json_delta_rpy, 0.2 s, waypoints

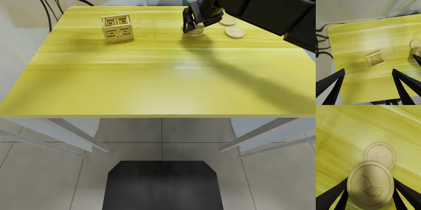R 714 -113 33, 43 20 -88, 43 -90 1, 76. L 741 221 272, 31 -5 -95, -13 -99 1, 99. Base. Camera 217 25 310, 49 0 -87, 0 -100 0

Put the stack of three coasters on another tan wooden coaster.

{"right": {"position": {"x": 4.7, "y": -2.1, "z": 5.1}, "rotation": {"roll": 0.3, "pitch": -0.5, "yaw": -0.8}, "grip": 0.63}, "left": {"position": {"x": 0.0, "y": -0.2, "z": 0.0}}}
